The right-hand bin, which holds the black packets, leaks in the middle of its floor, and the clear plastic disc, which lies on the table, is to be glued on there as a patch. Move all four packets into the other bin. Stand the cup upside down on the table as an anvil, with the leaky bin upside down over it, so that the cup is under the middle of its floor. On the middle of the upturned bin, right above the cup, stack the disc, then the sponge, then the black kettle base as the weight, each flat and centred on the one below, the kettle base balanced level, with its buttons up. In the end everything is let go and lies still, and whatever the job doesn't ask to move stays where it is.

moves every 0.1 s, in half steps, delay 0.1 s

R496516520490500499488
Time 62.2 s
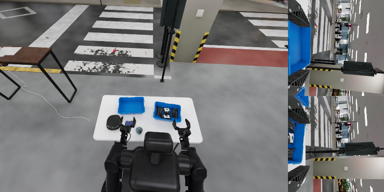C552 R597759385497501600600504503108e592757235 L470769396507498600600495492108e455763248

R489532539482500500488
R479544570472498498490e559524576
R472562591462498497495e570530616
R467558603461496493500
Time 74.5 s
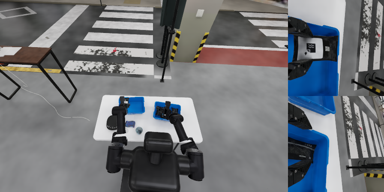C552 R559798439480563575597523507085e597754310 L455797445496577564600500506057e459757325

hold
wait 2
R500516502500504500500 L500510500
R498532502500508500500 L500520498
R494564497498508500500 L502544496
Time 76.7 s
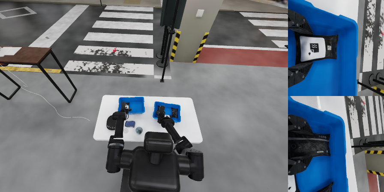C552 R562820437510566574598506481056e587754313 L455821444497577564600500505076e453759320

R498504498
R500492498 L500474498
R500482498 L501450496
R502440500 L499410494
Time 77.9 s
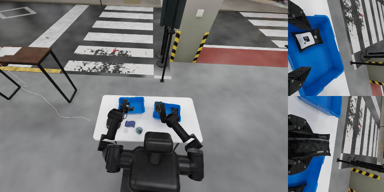C552 R552791430488557582597490522056e609748310 L470786432516567572592516465098e430755312

R458476468519444474490 L571484452519556523500e410452477
R460476469519444474490 L569486450517556522500e421446488
R459476471521444476490 L571484450518558520500
R460478469521442476490 L568482454520556521500
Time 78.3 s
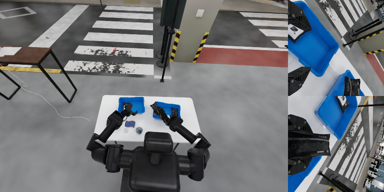C552 R543787424463549579577469556056e622741309 L485782423537560571567535435098e414746309

R460480467519442474490 L568484454520556521500
R462478469519444474490 L568482454518556520500
R457476470521444476490e517472508 L566482456518554520500
R461478473521446476490e511478511 L564480458520554521500
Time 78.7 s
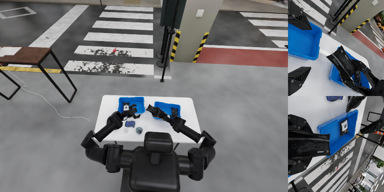C552 R533783416440548564539448576056e628734310 L500777413556558560530553421098e408738311

R461480471519446476490 L564482458520554521500
R470482480516456482490 L548486470514542516500
R481484490514468488490 L533490480509530511500
R491492495507484493490 L515496492505514505500
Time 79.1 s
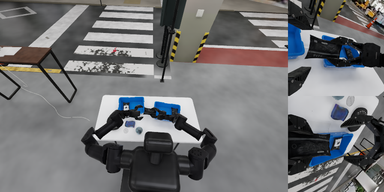C552 R527781411428551548506436577056e629730313 L510774406566559546497563423098e408735315

R496492501
R498496500 L498504502
R496496499 L498504502
R496496499
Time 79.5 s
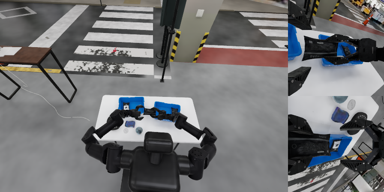C552 R527780411428551547505436577056e629729314 L511773406567559546496564423098e408734316

R498496500
R498496500
hold
hold
hold
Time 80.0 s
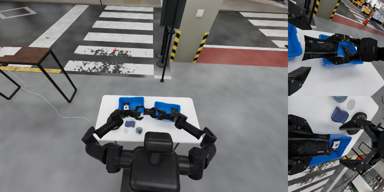C552 R526780411428551547504436576056e629729314 L511774406567559546496564423098e409735316

hold
L509508505
L519516512
L532526520
L541534529
L535532525
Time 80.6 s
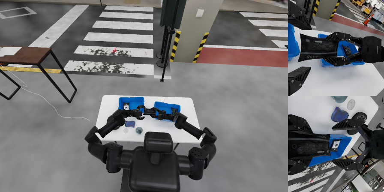C552 R526780411428551547504435576056e629729314 L517779410567559546496564424098e414738319

L526522519
L511510511500500500460
L504500502500500500460
L498498502500500500460
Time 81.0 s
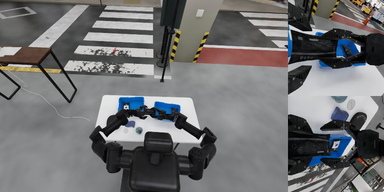C552 R526780411428551547504435576056e629729314 L520782412567559545496564423075e418741321

L500498502500500500460
L500498502500500500460
L498498502500500500460
L498498500500500500460
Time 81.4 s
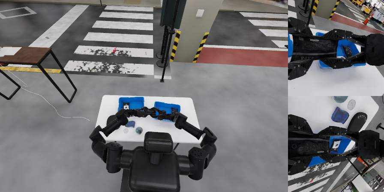C552 R527780411428551547504435576056e629729314 L520782412567559545496564423056e418741321

L500500500500500500460
R498500500500500500535 L500500502
R498500500500500500535
R498500500500500500530
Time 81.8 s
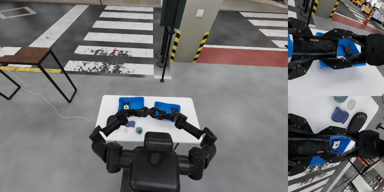C552 R526780411428551547504435576075e629729314 L520782412567559545496564423056e418740322

R504502501500500500514
hold
R504502502
hold
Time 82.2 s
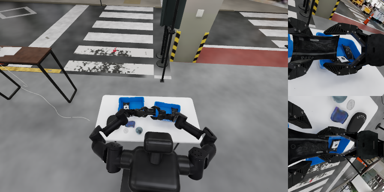C552 R526780411428551547504435576089e629729314 L520782412567559545496564423056e418740322

hold
R520488488
R539476477500502500500
R569474481498516504495 L485498506496490498490
R583478484495528507495 L470498512493478493490
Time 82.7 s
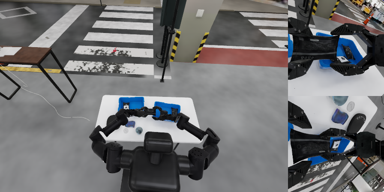C552 R534776408430550550509436576089e634727309 L519782413566559547499563422056e417741320

R586502503493542511500 L449498520488462486490
R584518521492554513500 L432498524482450484490
R580532524490558515500 L426498525482448482490
R577532526490558517500 L430496525482448482490
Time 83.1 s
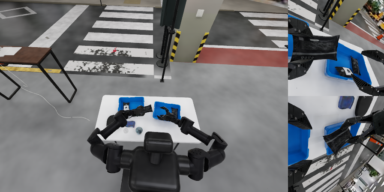C552 R553778412448548571543443570085e639726301 L506781418555558561532553421056e416744315

R577532528490560517500e482542480 L432504528480446481490
R575530530492560515500e473550487 L438502530482448480490
R573530529492560517500 L441508533482448482490
R577532530490560517500 L443512537482446482490e569552497
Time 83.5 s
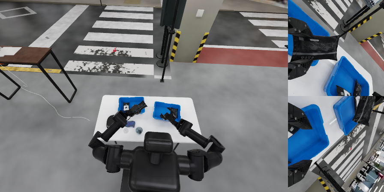C552 R570785419479548585576453545085e635734299 L492783425536561570567535435056e423750312

R579530532490560517500 L451518540482446480490e586552505
R578530534492562517500 L448528544480444479490
R578530534492562517500 L452534544480446479490
R576532534492560519500 L458534547482446480490
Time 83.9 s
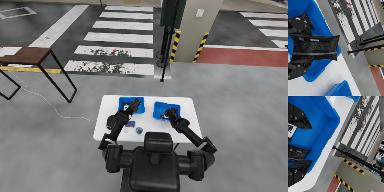C552 R587791425512554583593465509085e623743302 L482788434516567572592517464056e441758315

R580530534492562519500e415542534 L460538547480446481490
R582530535492564517500e408530545 L462538548480446479490
R561522528494550515500 L469528538484458484490
R543514524495536511500 L477524525487470488490e532478534
